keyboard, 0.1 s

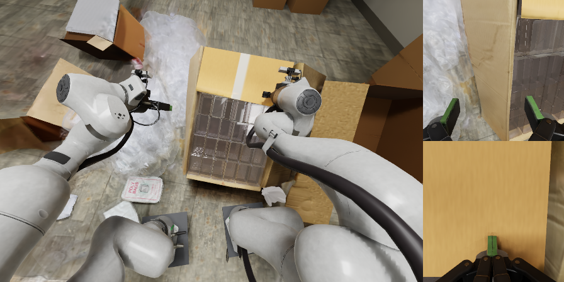R 333 542 520, 11 69 72, 99 -1 -14, 0. L -185 538 418, 42 77 47, 90 -28 -34, 90. Camera 1110, 6 90 43, 100 -6 0

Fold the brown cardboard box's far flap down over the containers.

R> r1
